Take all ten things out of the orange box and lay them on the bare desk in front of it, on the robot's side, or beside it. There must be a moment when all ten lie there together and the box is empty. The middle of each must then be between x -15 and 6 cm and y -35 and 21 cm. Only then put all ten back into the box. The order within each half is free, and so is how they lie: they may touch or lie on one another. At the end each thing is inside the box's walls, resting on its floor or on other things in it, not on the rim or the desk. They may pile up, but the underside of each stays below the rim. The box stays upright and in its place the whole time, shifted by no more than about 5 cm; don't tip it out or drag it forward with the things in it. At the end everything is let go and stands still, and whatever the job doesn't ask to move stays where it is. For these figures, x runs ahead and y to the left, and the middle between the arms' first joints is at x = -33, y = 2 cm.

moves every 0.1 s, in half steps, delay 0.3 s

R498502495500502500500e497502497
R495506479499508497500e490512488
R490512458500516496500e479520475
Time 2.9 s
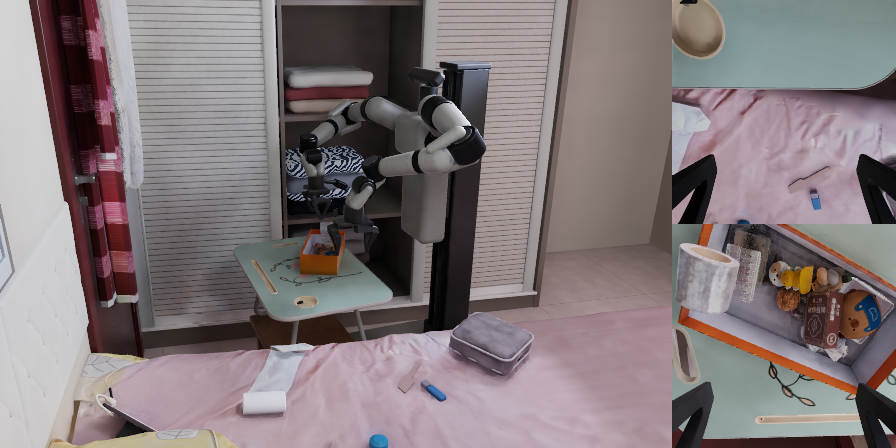C519 R482666742503600499534498406089e512590818 L511665654497600497593504537089e582577625

R487518444503520497500e468522460
R495520430508520497500e459520446
R500524427516516497500e452514430
R507528432523512500500e448506418
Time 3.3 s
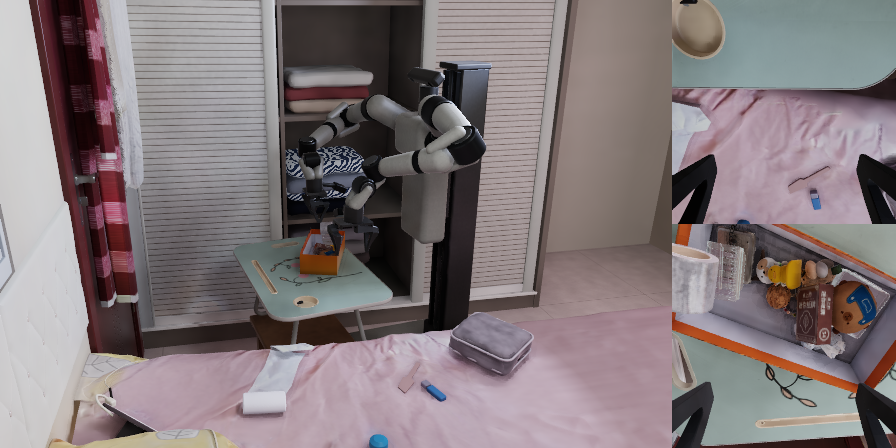C519 R481668738505600500526499403089e509592815 L511665654497600497593504537089e582577625

R512528445530508505500e450494411
R508524462535504509500e456482408
R501518481537502514500e463474411
R492510493536502518500e472472421
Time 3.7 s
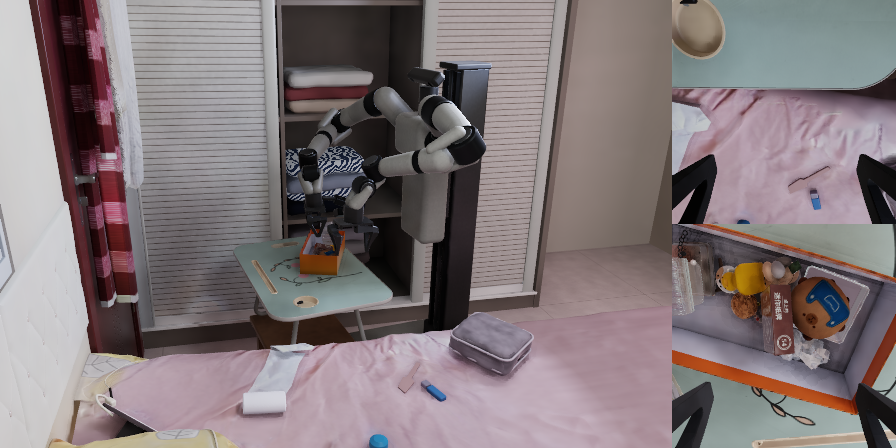C519 R483677725507598517513516402089e499594799 L511665654497600497593504537089e582577625

R490504498528500517500e483476438
R490500498517500511500e491484460
R494498498507500505500e496492483
hold
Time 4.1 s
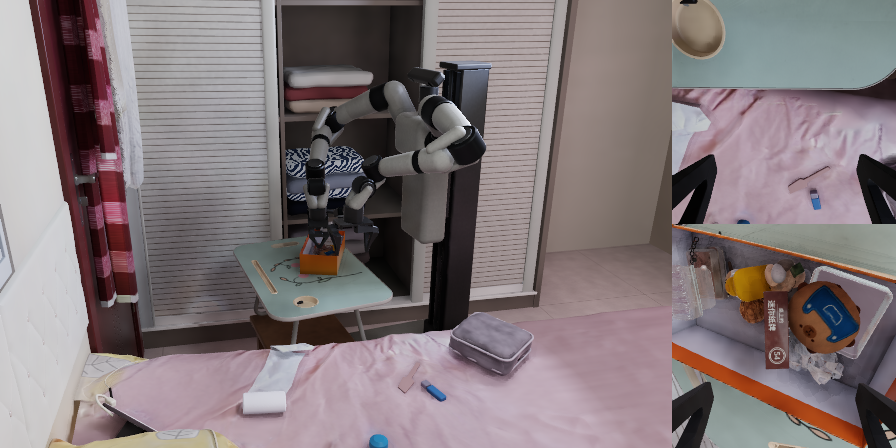C519 R483681725500592538508538408089e494590786 L511665654497600497593504537089e582577625

hold
hold
hold
hold
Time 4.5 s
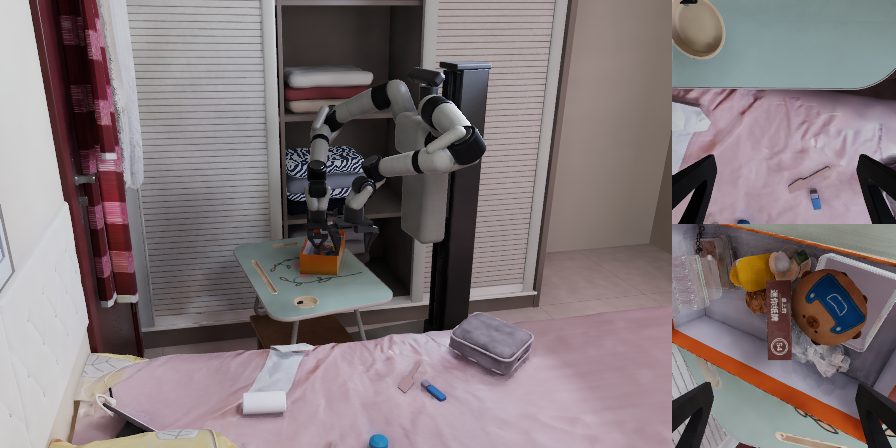C519 R482680724496590543507543410089e493589782 L511665654497600497593504537089e582577625

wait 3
R500504504502500501460
R500506506500500500460
R500508506500498500460e499478487
R499510504500498500478e499472480
R494510504497498501494
R494512504
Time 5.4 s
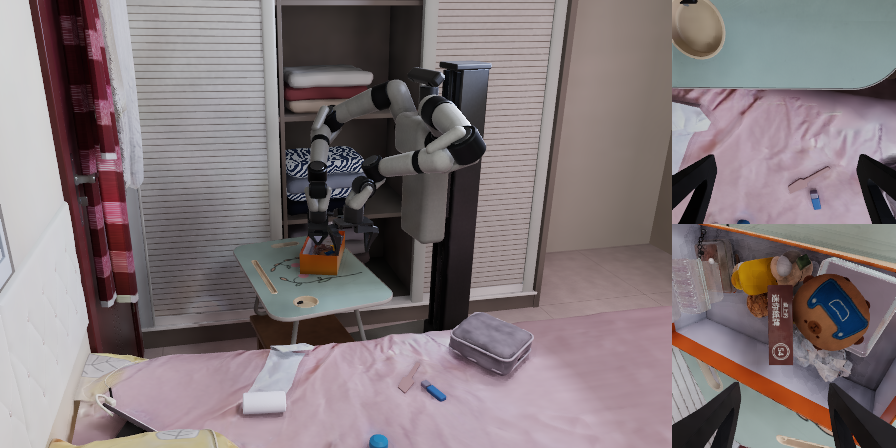C519 R483681725497590544507544410047e493588782 L511665654497600497593504537089e582577625

R498514512
R498522516e501490492
R496528516e499490487
R497518507
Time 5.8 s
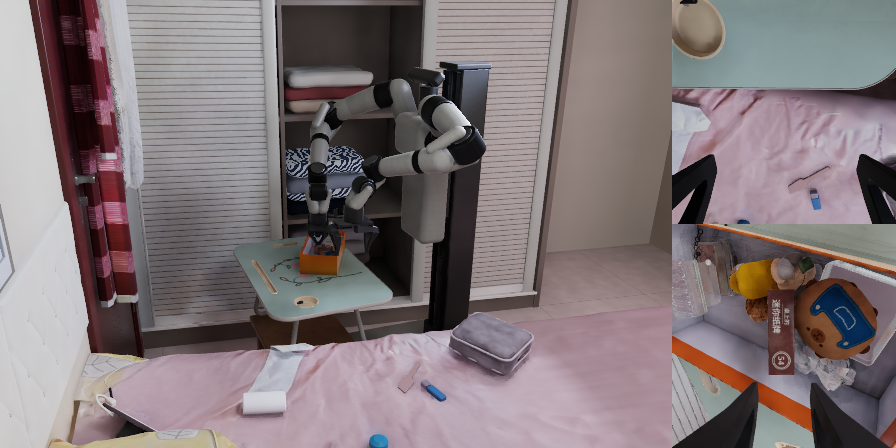C519 R483683727496590543508543410032e493585780 L511665654497600497593504537089e582577625

R497514497
R499522504
R498522506
R504520506
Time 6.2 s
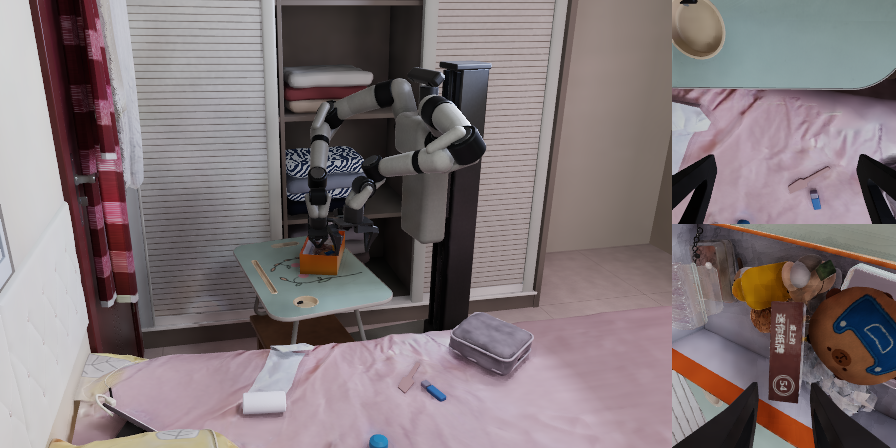C519 R482688731497590544507544411032e493585779 L511665654497600497593504537089e582577625

R504514500e499500491
R503510499498498499467e500496489
R501502496500498500467
R497498492497500501482
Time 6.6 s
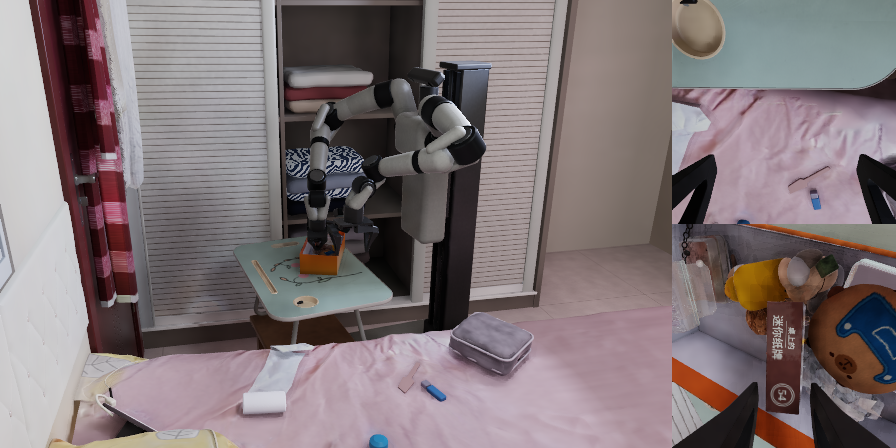C519 R482692732496590544507544410032e493586779 L511665654497600497593504537089e582577625

R498498495497500501482
R499500497498500499482
R499488497
R500478496
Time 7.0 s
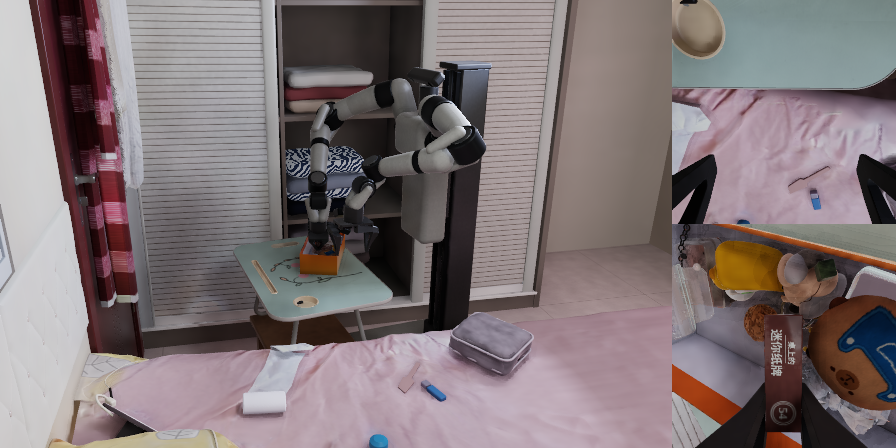C519 R482692732496590544508544411019e493585778 L511665654497600497593504537089e582577625

R499458497
R502444501
R497432492497500497490
R493426478493504495490
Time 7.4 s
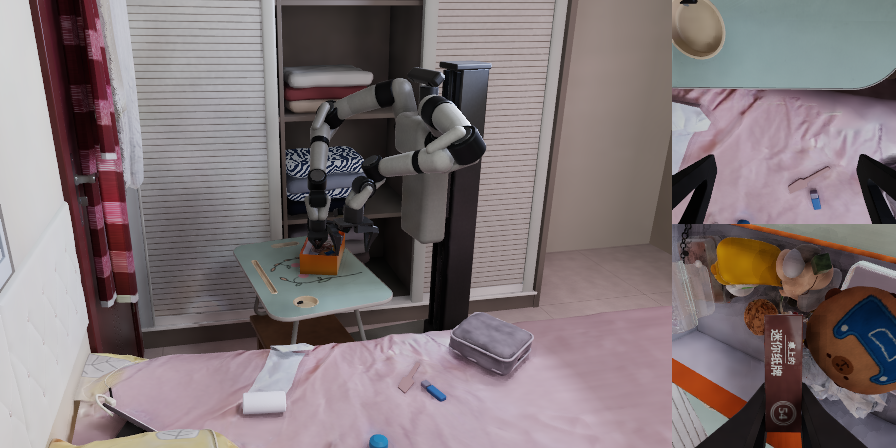C519 R482688731496590543508543410019e493582778 L511665654497600497593504537089e582577625

R494452487e506466500
R500484500e503482497
R506502507
R506504502
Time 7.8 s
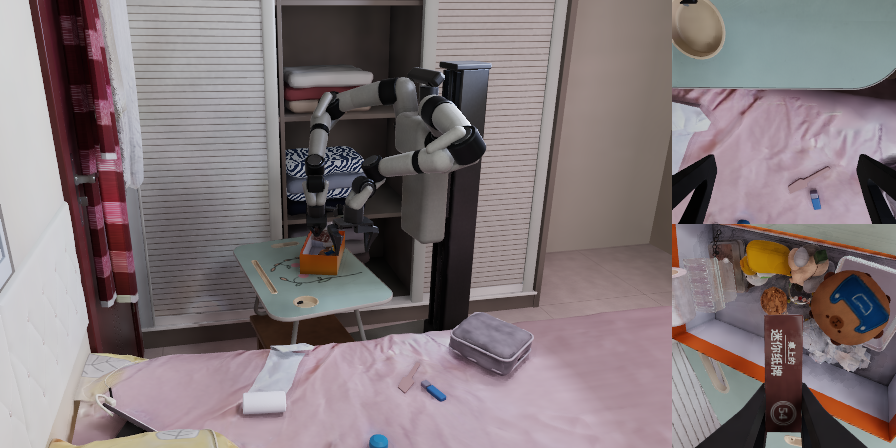C519 R481675728498592540506540408019e494576780 L511665654497600497593504537089e582577625

R506504500
R506504502
R504504501
R504502501
hold
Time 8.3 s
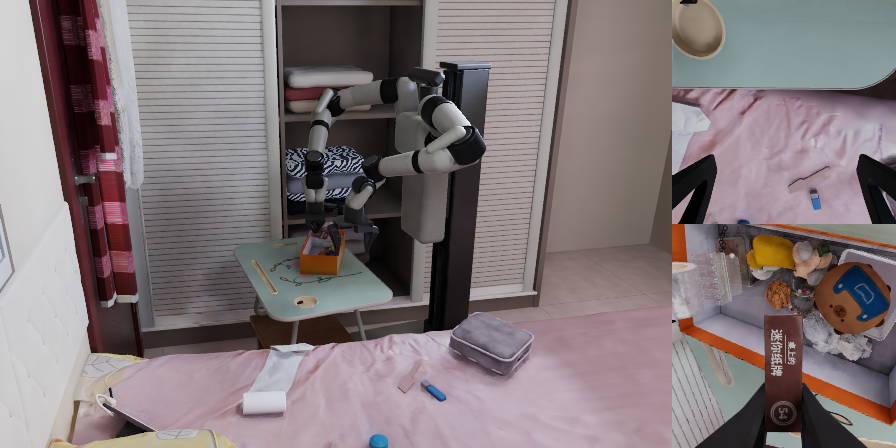C519 R481675728498592540506540409019e495574780 L511665654497600497593504537089e582577625

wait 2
R499500487495502496490
R497502475488506491490
R492500469486508491490
R494500470487508489490
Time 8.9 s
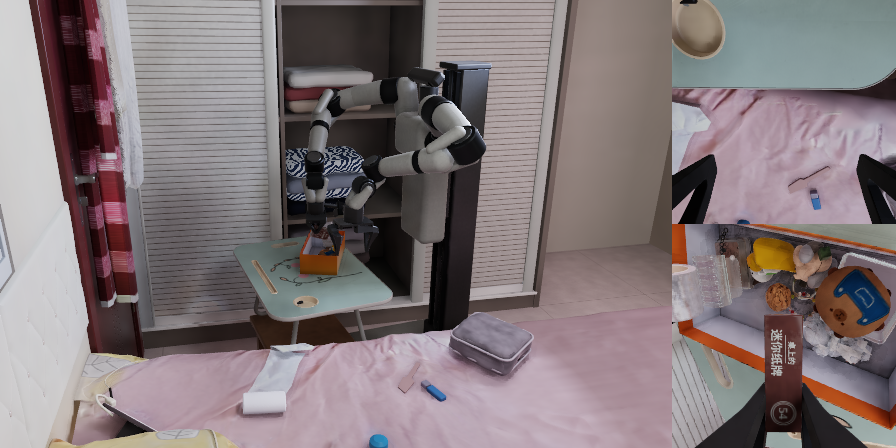C519 R481676728499592540507540409019e495574780 L511665654497600497593504537089e582577625

R496500471487508489490
R495500468487510489490
R496500466486508491490
R497500475489506494490
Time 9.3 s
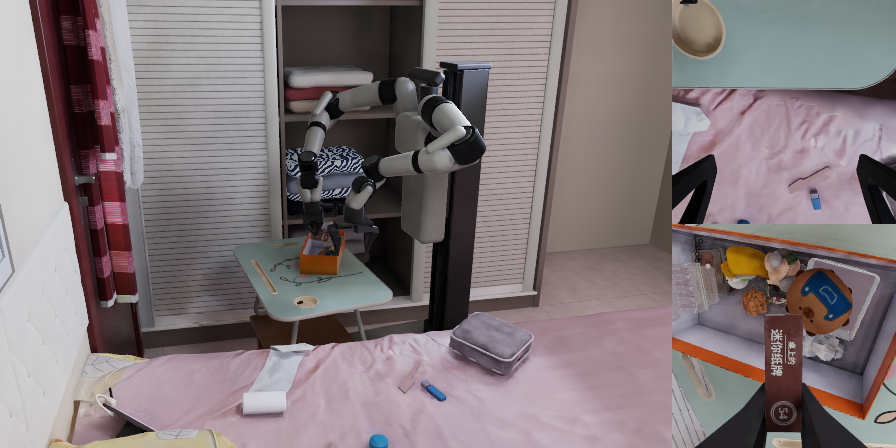C519 R481676723508595531505531405019e494577780 L511665654497600497593504537089e582577625

R498502476490506492490
R496500471489508489490
R493498467487508489490
R498500467487508489490
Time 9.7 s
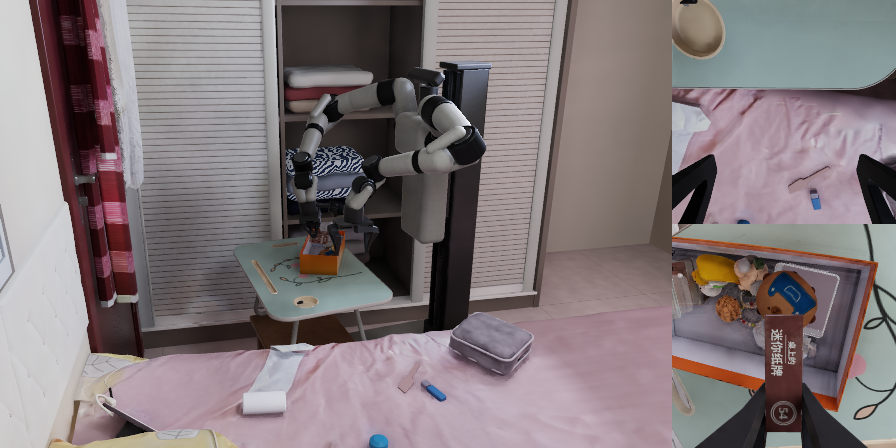C519 R480676718516596523501523403019e493579780 L511665654497600497593504537089e582577625

R497502475490506492490
R498502476490506492490
R497500469486508491490
R494500466485508490490
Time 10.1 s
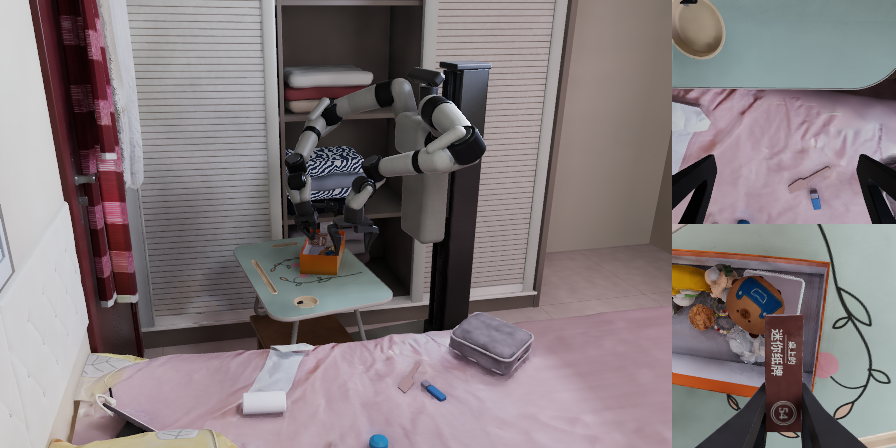C519 R479676712525596513497514401019e492583779 L511665654497600497593504537089e582577625

R497502469487508489490
R498502476492506493490
R500508478495502496490
R498514478494502498490
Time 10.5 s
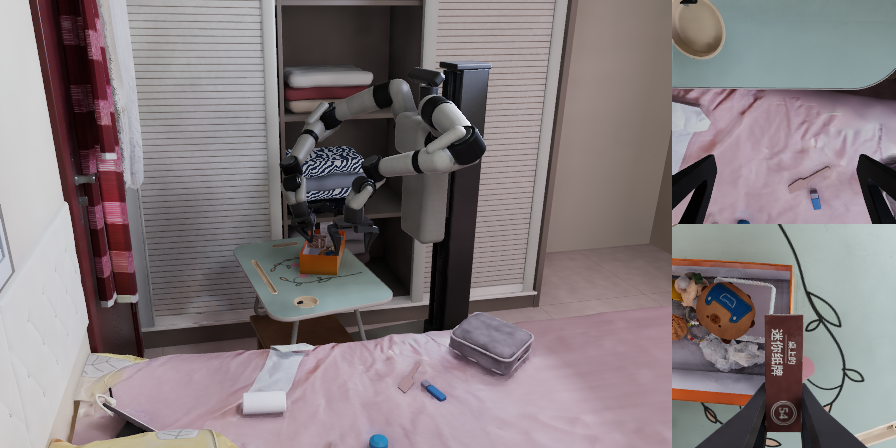C519 R478676707531595504493507400019e492586778 L511665654497600497593504537089e582577625

R497520475494502498490
R496522477497502497490
R494522476496502499490
R496520477496500499490
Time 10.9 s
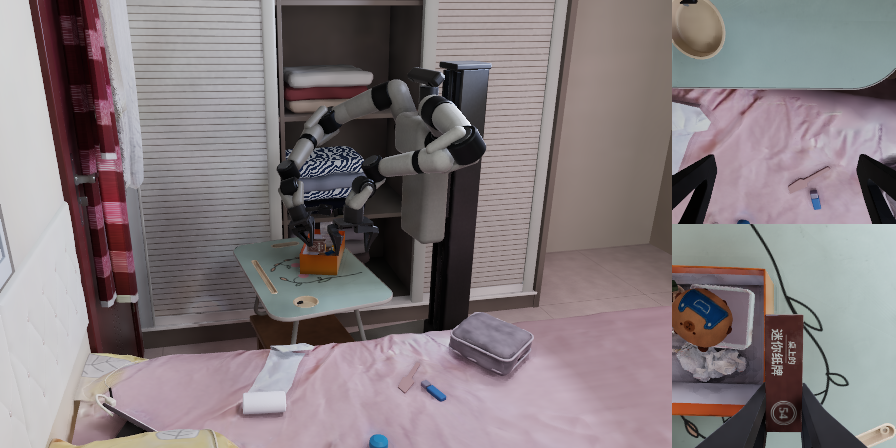C519 R478679702535594499490502401019e491590776 L511665654497600497593504537089e582577625

R496520477496500499490
R497524484
R499528491
R499528497
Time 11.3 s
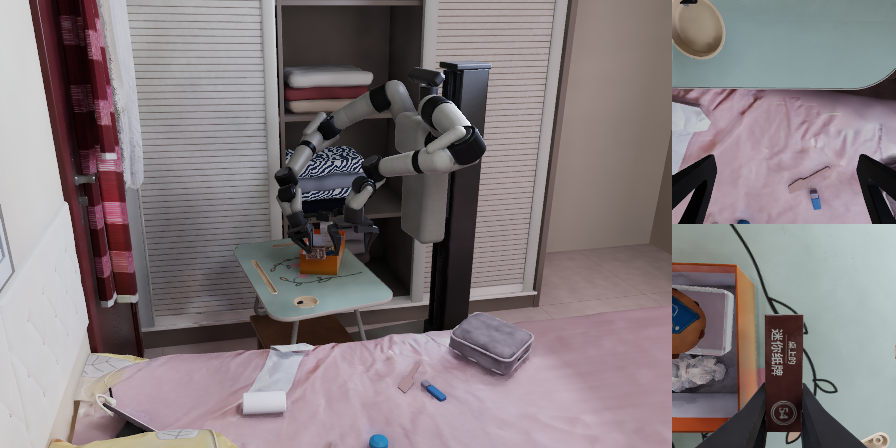C519 R478683698537593496489501401019e491594773 L511665654497600497593504537089e582577625

R497528497
R497528497
R498528495
R497526497
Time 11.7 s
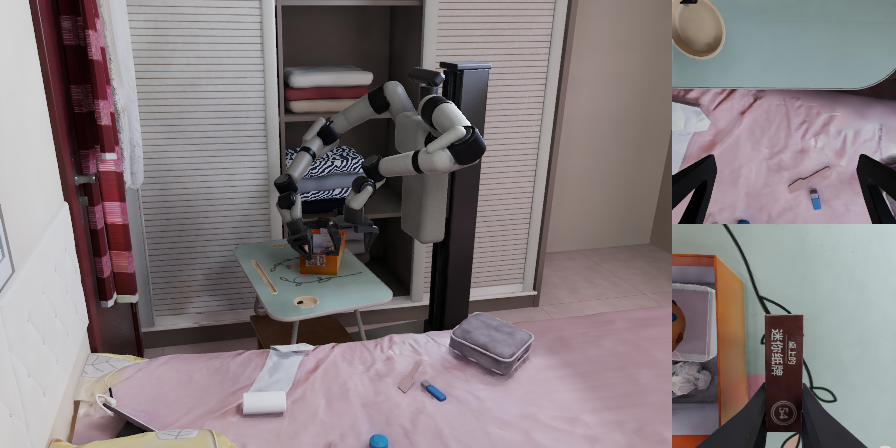C519 R478688697537593496489500401019e491598770 L511665654497600497593504537089e582577625

R498526495
R497526497
R500528496
R499522497
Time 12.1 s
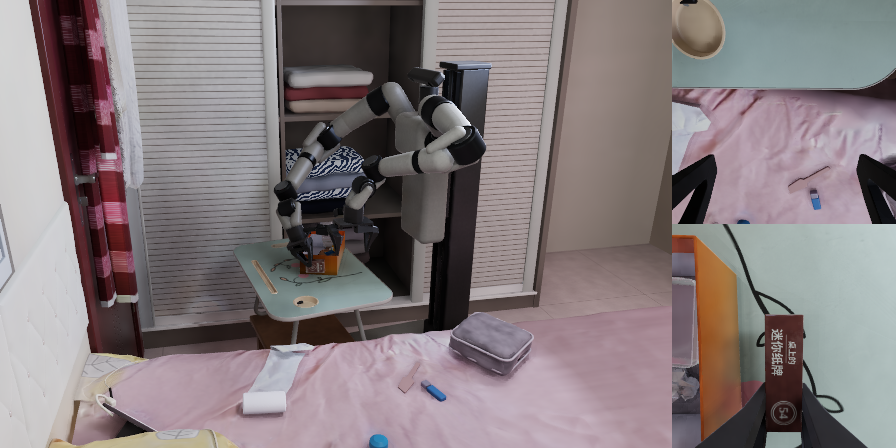C519 R477695697537593496489500401019e491602768 L511665654497600497593504537089e582577625

R500514496
R497510497
R495504496499500502518
R496500499500500500518
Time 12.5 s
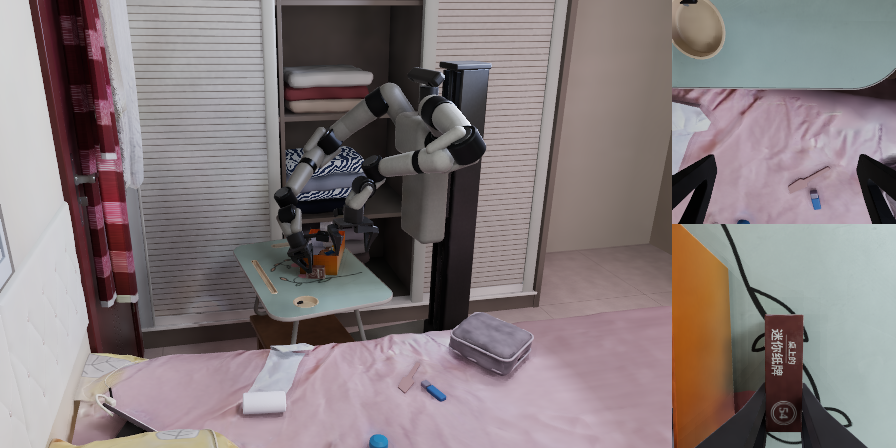C519 R478700697537593496489500401019e491605767 L511665654497600497593504537089e582577625

R494484498500500500516
R496470499
R496446499
R488426504
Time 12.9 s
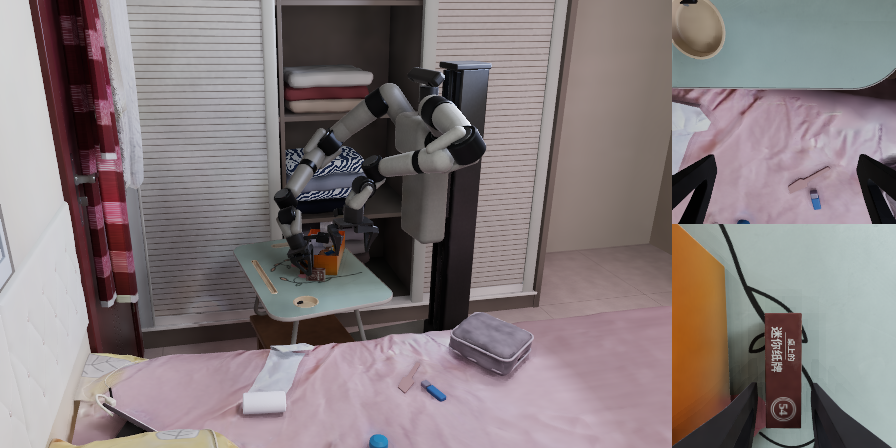C519 R478700697537593496489500401034e491605767 L511665654497600497593504537089e582577625

R485410507
R488400508
R492406531503500510531
R496416556503498516531
